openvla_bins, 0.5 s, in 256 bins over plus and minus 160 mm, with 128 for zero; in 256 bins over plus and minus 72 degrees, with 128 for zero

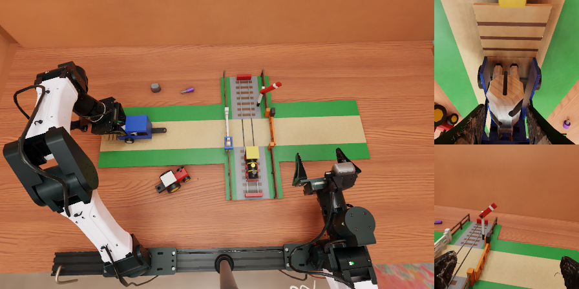R 256 29 640, -12 -92 38, 99 -13 0, 96. L -291 -56 788, 35 31 88, -6 -94 35, 42. Camera 795, 0 -34 -94

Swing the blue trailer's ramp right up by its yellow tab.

128 128 128 128 128 128 254 97 117 103 129 130 128 126
